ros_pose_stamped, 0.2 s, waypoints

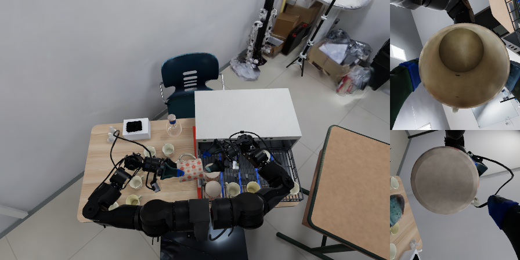R 199 -26 411, -41 91 6, 23 4 97, 90. L 176 61 410, -21 -97 -14, 52 1 -85, 81. Camera -129 16 1263, 50 -2 -87, -7 -100 -2
right_pose: {position: {x: 0.1986, y: -0.0257, z: 0.4108}, orientation: {x: 0.068, y: -0.683, z: -0.689, w: 0.235}}
right_gripper: {position: 0.0904}
left_pose: {position: {x: 0.1763, y: 0.0606, z: 0.4097}, orientation: {x: 0.276, y: 0.703, z: -0.647, w: 0.104}}
left_gripper: {position: 0.0809}

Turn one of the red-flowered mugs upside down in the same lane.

right_pose: {position: {x: 0.1803, y: 0.0040, z: 0.4123}, orientation: {x: 0.079, y: -0.680, z: -0.687, w: 0.244}}
right_gripper: {position: 0.0910}
left_pose: {position: {x: 0.1761, y: 0.0607, z: 0.4096}, orientation: {x: 0.276, y: 0.703, z: -0.648, w: 0.104}}
left_gripper: {position: 0.0399}
